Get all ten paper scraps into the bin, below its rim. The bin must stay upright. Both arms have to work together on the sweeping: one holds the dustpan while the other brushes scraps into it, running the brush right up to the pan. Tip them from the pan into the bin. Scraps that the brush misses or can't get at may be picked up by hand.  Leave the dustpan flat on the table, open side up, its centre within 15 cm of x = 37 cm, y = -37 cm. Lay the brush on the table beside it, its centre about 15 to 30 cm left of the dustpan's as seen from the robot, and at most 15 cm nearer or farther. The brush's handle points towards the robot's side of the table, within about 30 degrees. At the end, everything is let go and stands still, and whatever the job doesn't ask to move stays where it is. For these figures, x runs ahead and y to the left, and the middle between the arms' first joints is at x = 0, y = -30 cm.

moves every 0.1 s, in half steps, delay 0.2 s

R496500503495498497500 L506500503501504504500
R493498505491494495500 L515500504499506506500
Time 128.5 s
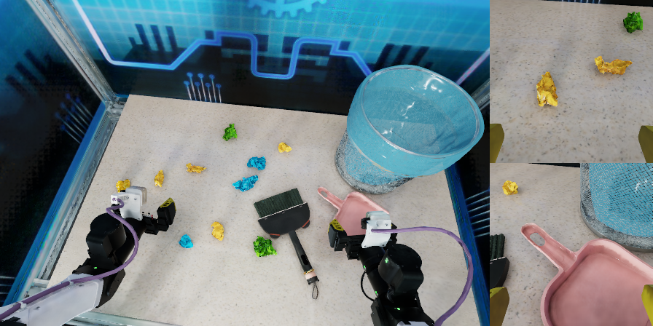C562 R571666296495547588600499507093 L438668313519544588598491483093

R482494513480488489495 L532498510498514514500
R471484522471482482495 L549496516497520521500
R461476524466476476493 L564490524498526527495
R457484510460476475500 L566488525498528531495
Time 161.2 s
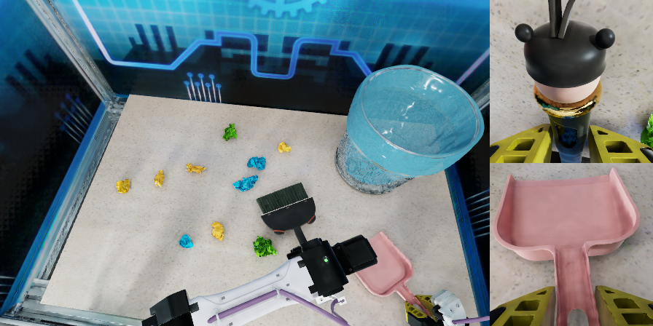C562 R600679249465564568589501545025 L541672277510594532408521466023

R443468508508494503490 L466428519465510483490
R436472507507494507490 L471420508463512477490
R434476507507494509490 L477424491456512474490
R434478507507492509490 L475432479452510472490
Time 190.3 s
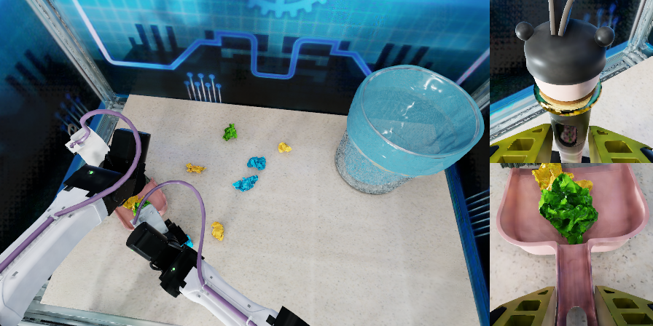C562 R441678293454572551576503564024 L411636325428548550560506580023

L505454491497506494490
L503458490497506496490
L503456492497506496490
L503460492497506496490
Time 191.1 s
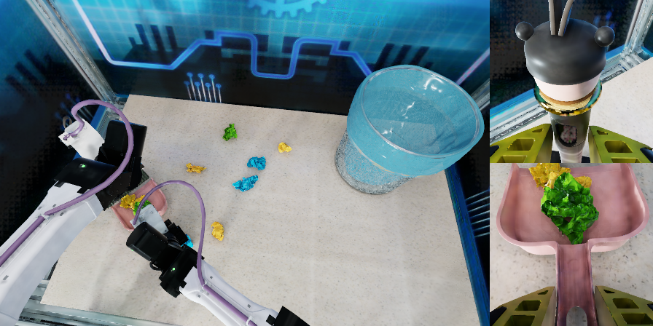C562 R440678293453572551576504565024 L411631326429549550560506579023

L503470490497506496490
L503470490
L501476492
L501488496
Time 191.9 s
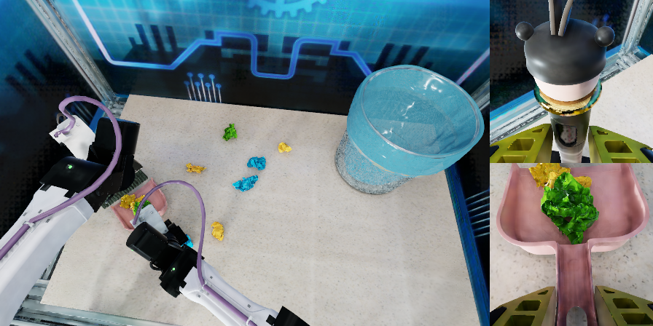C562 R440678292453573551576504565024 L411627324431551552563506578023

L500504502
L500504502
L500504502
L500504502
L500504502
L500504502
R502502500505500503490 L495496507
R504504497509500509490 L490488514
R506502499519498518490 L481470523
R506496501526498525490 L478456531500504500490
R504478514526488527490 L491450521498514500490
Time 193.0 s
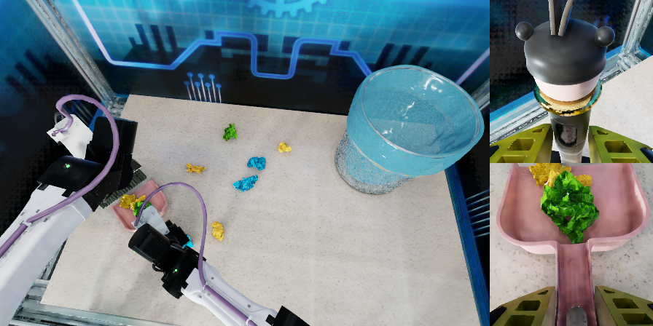C562 R441679292452570552576504565024 L410625325431550552562505578023

R499458524524478527490 L503452508494524503490
R503436536522464525490 L519448491492534503490
R508414545522456527490 L526428480498540502490
R523400549522452529490 L526414470504544499490
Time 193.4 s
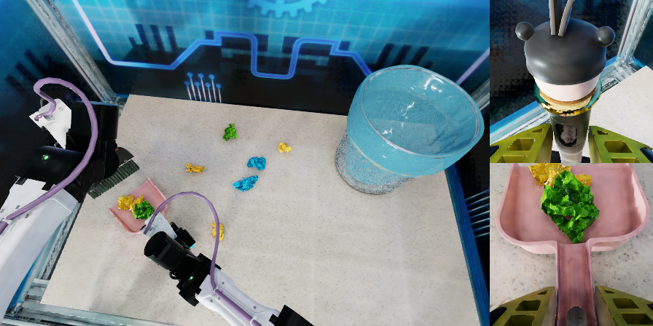C562 R442680292442562553570505571024 L408618328433551555566506575023

R529388547527448533490 L528420468504546499490
R540384539527444537490 L530444470502548498490
R543382533529442538490 L533470473498548498490
R523382521531452536490 L530490484498538498490
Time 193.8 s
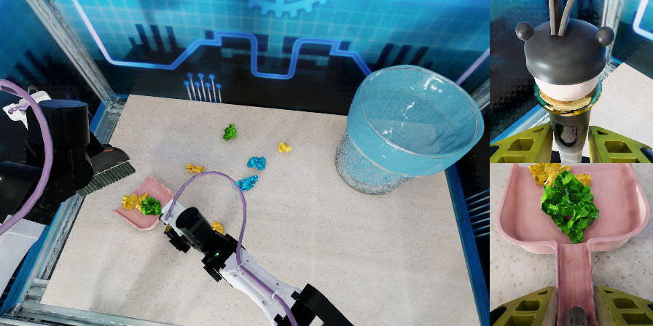C562 R449680298431560541557509582024 L410607324443550566577505563023

R526386515533454536490 L533496487499538496490
R536396509531454534490 L536498485501538494490
R529404504531460532490 L530496486503534494490
R542412510528464530490 L534492485507534491490
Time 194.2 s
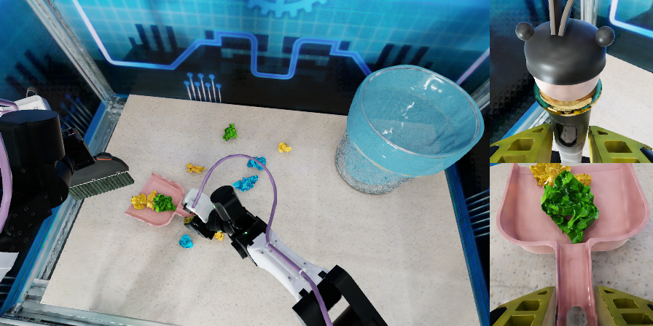C562 R461677302419553524536514592024 L413604319457553574588507546023

R552422509528464526490 L536494483507536491490
R559426504528462526490 L542502480507538489490
R567432501525462523490 L544502480509540489490
R570440493521464519490 L548502479513540488490
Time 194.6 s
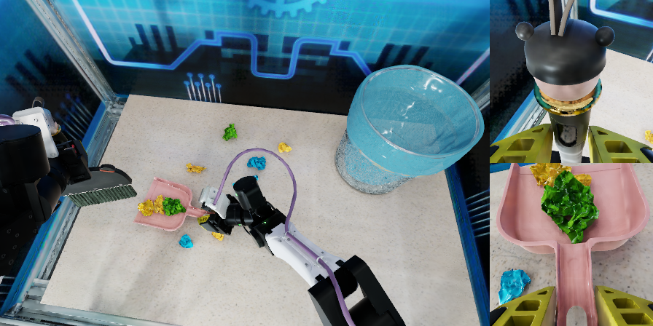C562 R469676302413547513522515596024 L416604315468555577593505535023

R569442485518466516490 L550500479514542488490
R566438481518470514490 L552500479516544488490
R566430479518474512490 L552498481519544489490
R563422477519478509490 L552498481521544489490
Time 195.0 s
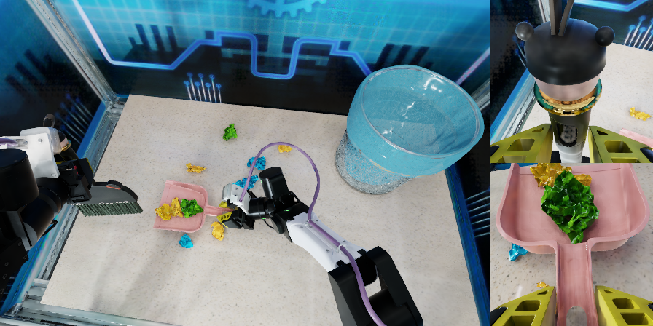C562 R483676303409542501507513599024 L420608308484557580598501519023

R563418475519484507490 L554496483523544491490
R565418471517488506490 L552492483523542491490
R566424465515492504490 L550490485525542493490
R571432458510496503490 L550490485525542493490
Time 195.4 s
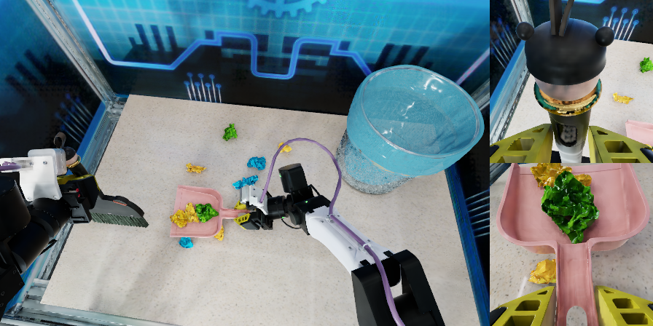C562 R494671300409542496501511599024 L424612302499555583600498503023

R574440454508498501490 L550492481525544493490
R553448462508498503490 L545488490524536495490
R555454462508500501490 L548488485525540494490
R559460460508502499490 L552492481525544493490
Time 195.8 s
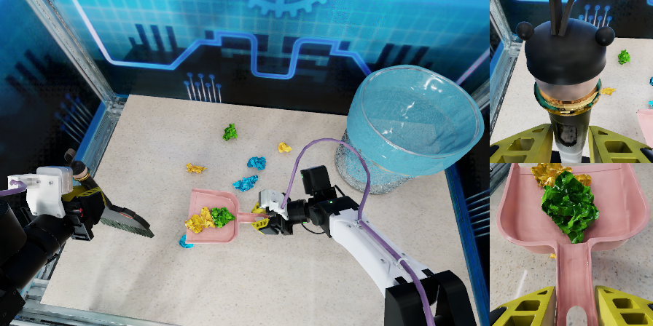C562 R506665296410544498501508600024 L428615298513552585599495488023

R561462459508504499490 L550494479525542493490
R571474470509506495490 L556498468527550492490
R575488476511506488490 L565502461529558492490
R554494483509504489490 L554496470527548492490
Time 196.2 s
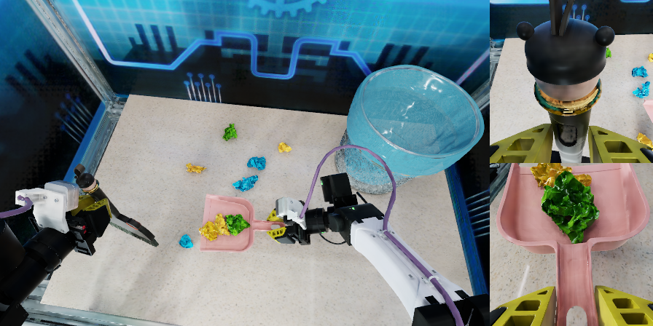C562 R514663290411546499504509600024 L431618294524548584597494476023

R546514496508498483490 L558494468527550492490
R540526511507494479490 L560494464529552492490
R538540527507488477490 L559500458529552492490
R535552538505488477490 L555498458529550494490
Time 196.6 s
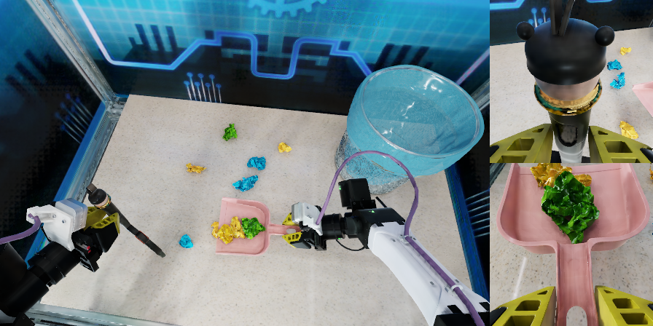C562 R524664288414551502507507600024 L437623288542542581590493457023

R526548529502488482490 L547488471525542494490
R518542516501488480490 L541488476524536495490
R512532516502488482490 L535490479522532495490
R511528519504490481490 L531496478520528495490
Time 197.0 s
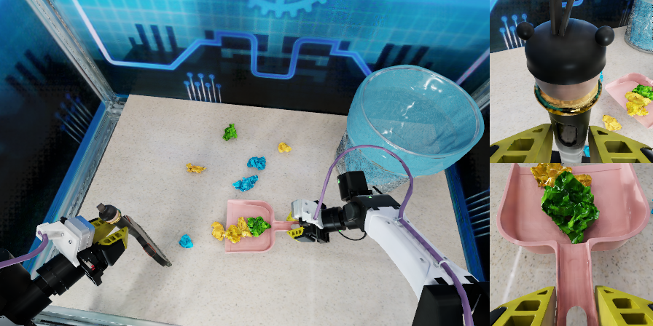C562 R528672292420560499502505600024 L441625283555536576582494443023

R508526513500492486490 L528494482520524495490
R505522505500494486490 L524496487518522496490
R501516504500494486490 L523500491516520496490
R499512504500496486490 L521502491514518496490
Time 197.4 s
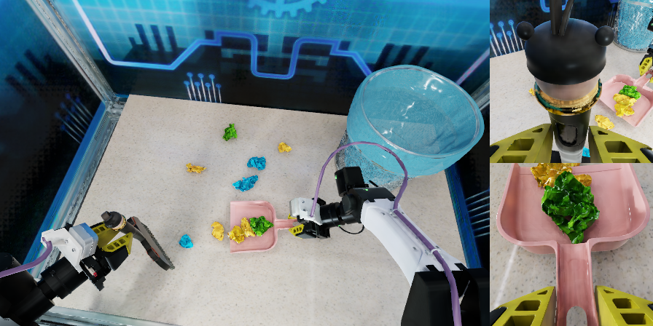C562 R530676295425566497499504600024 L443627281561532573578496437023

R495512507500496488490 L519504491514516496490
R497510505499496490490 L519498491514516496490
R497508505499498492490 L517496494514514496490
R499506504499498494490 L517496494514514498490
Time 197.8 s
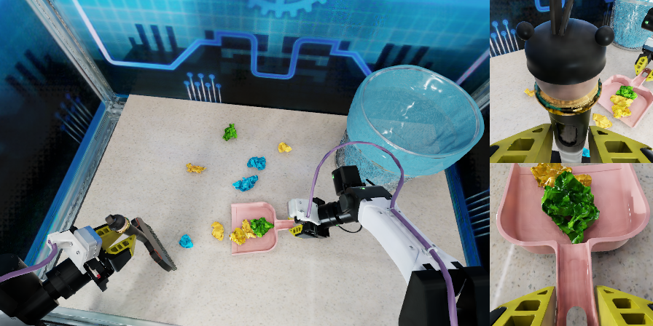C562 R530678295429570496498504600024 L444630281563531571576496435023

R496504503 L517496494512514498490
R496502503 L517492494512514496490
R494502503 L517490494512514496490
R496500503 L517490492512514496490
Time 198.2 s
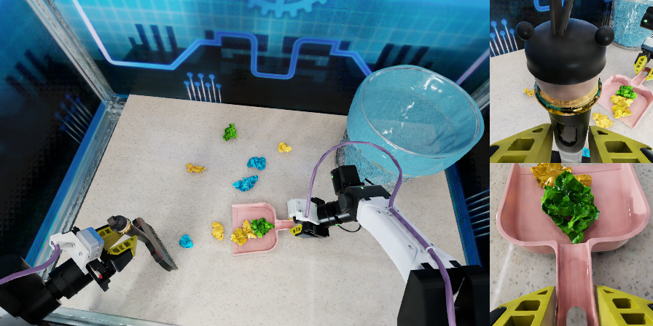C562 R531679295430571496497504600024 L444631281563531571576496435023

L517492492510514497490
L517492492510512497490
L513490494510510497490
L509490495508508499490
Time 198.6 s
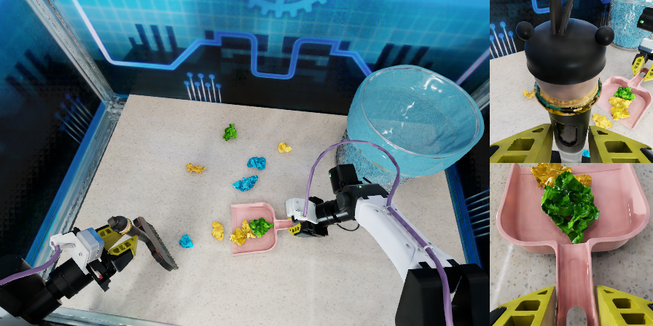C562 R530679296431572495497504600024 L445630281564529571575497433023

L506492497504506499490
L504496497
hold
hold
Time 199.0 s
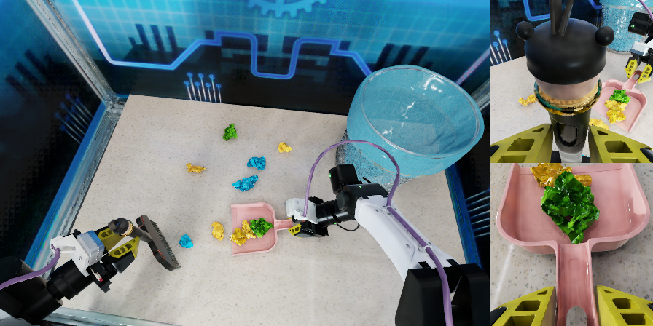C562 R530679296431572495497504600024 L446629280568526569572499430023

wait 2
R498500498 L498510502
R497500494500500498490 L498522502
R497500494 L499546504
R497500494 L499570506500500500490
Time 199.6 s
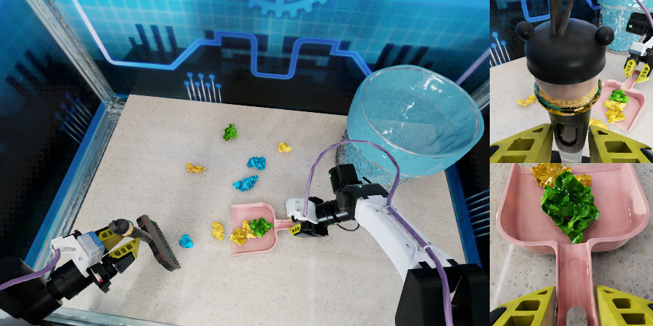C562 R530679296431572495497504600024 L446629280568526569571499430023

R497500494 L508562513506508499490
R497500494 L517536522514512498490
R499500494 L541506537518526498490
R501500496 L562490542520536495490
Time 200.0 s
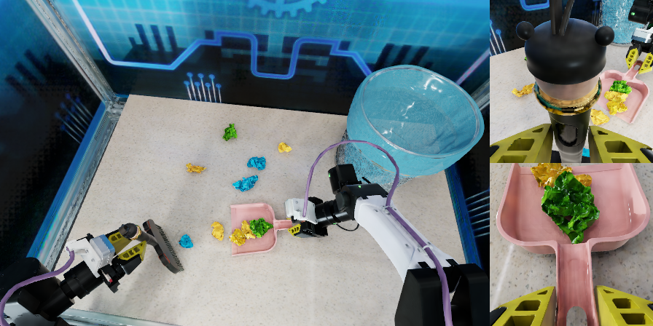C562 R530679295431572494496504600024 L447639280569527567570498429023

R501500496 L580492540513544494490
R501500496 L584494537507544495490
R502500498 L560496524506530497490
R504498497 L561502518502530498490
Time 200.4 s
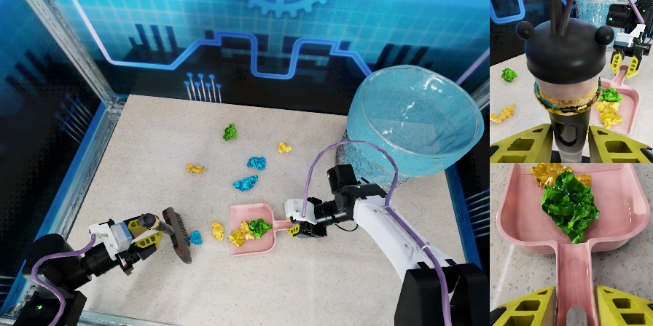C562 R529679295431572494496504600024 L455640286580522556558500418023

L569504517499534496490
L559504516497530496490
L559502520499526496490
L562502524499522496490
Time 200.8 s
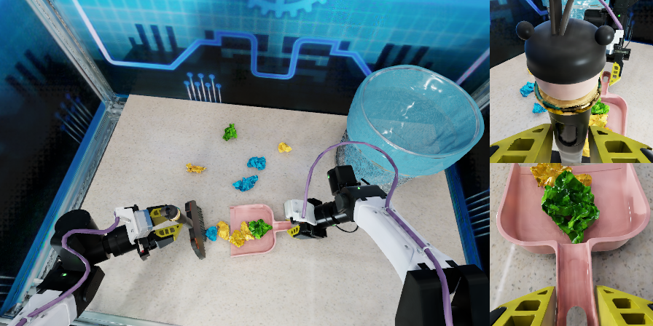C562 R529679294431572494497505600024 L467641291590519538539500408023

L572500526499516496490
L572500523497506496490
L564500513494500497490
L562500512492496499490
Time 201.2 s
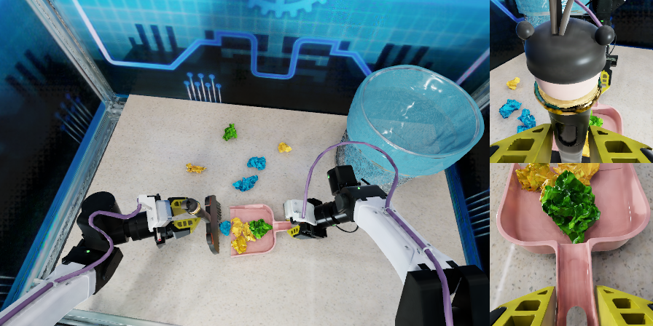C562 R529679294431572494497504600024 L477640293595517526526501404023

L556500513490496499490
L554500511490496499490
L540496511490498499490
L529492508492498499490
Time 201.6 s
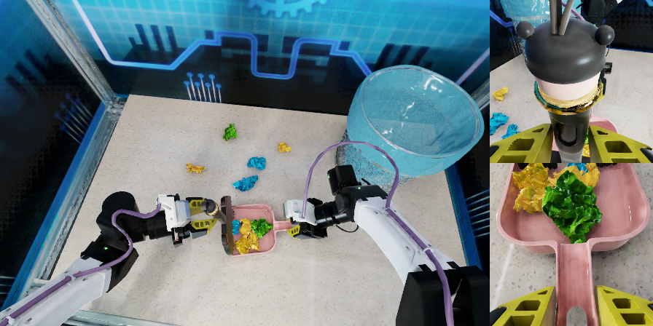C562 R530679295432573495497504600024 L486640293596516523524501403023

L515476508492498499490
L507464507492496501490
L503456506490496501490
L500454502492496501490
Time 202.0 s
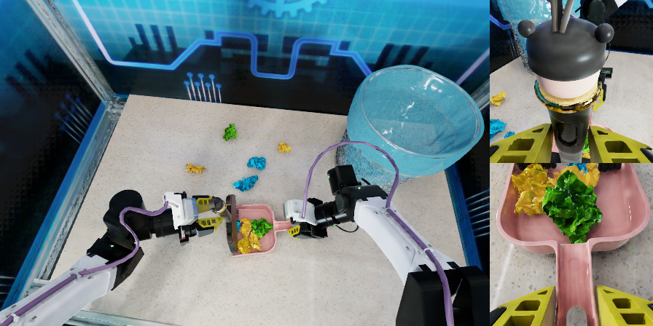C562 R530679295432573495497504600024 L489639294596516523523501403023

L498462500490496501490
L496474501488496502490
L496480501488496502490
L494478503490498501490
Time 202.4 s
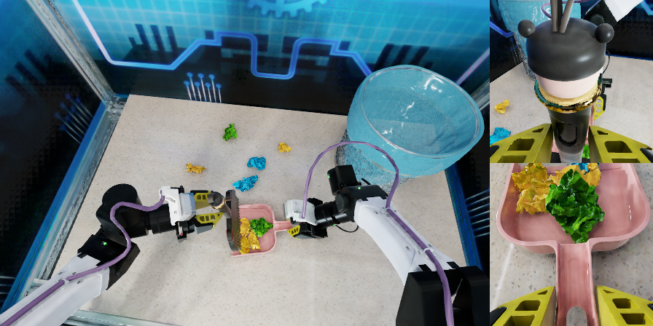C562 R530679295432573495497504600024 L489632294596516523523502403023

L496476503492498501490
L496472501492498499490
L494472501494498499490
L494478501494498499490
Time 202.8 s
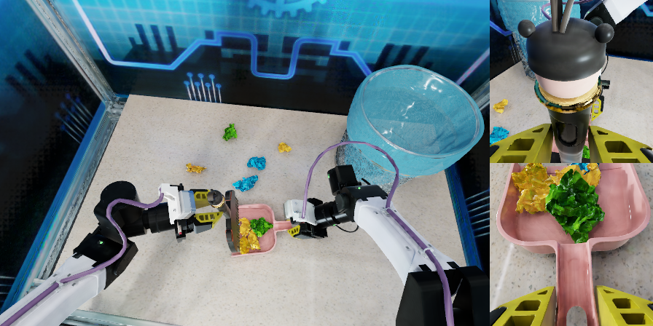C562 R530679295432573495497504600024 L489630293596517523523500403023

L494482503494496499490
L494486503494496501490
L494488503494496501490
L495488505494496499490
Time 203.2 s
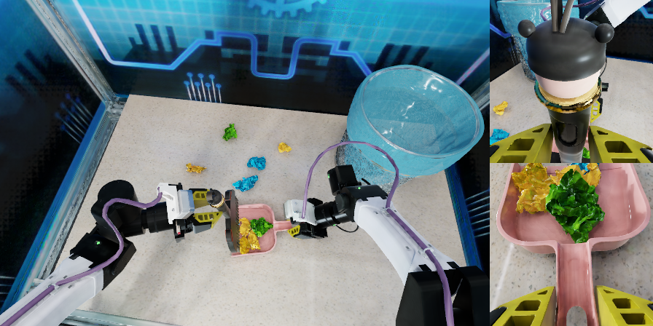C562 R530679295432573495497504600024 L489629293596517522522500403023

L495486505494496499490
L497488505
L497490505
L499496504
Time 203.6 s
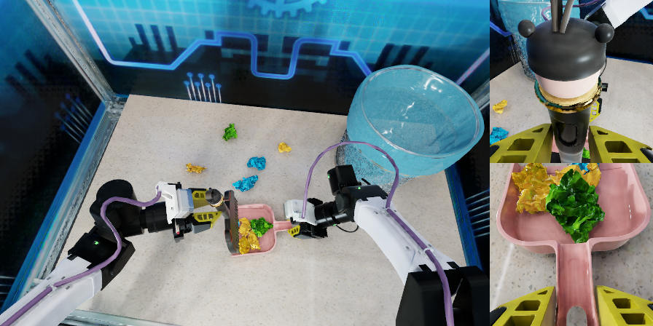C562 R530679295432573495497504600024 L489628293596517522523498403023

L498502502
L500504502
hold
hold
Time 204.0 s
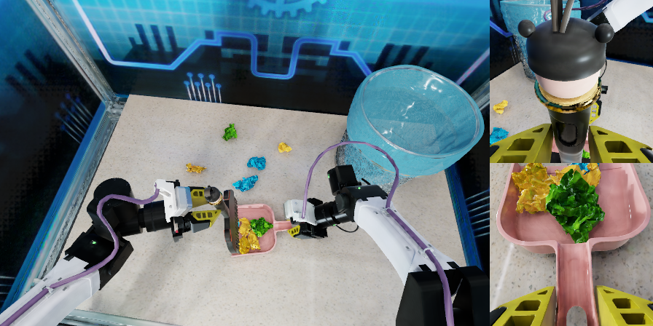C562 R530679295432573495497504600024 L489627293596517523524497403023

hold
R500502500499500506490 L492494501
R500502500498500512490 L484488502
R500500498497502525490 L468468504504498501490
R501496496497504537490 L460448503506498501490
R498478488497516541490 L460434516512496500490
R492458483501526540490 L463432525518494502490
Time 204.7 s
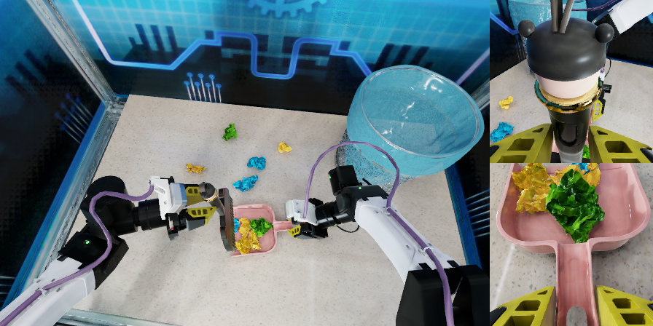C562 R530679295431572494496504600024 L486626295595518525526495404023

R490426487507534537490 L471442538519492505490
R496398499513540533490 L474450546521490509490
R508374527521542534490 L484464549520492511490
R518366544525542533490 L491482556516494514490
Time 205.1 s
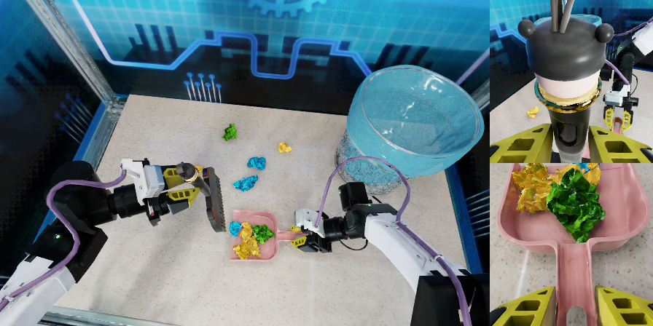C562 R531679287421561496506513599024 L479613300593515533533503406023

R518384546522536531490 L497508553508496515490
R520390546522530527490 L505526552502498516490
R523392547519526524490 L511534549500500514490
R529384551521524523490 L515534550502502512490
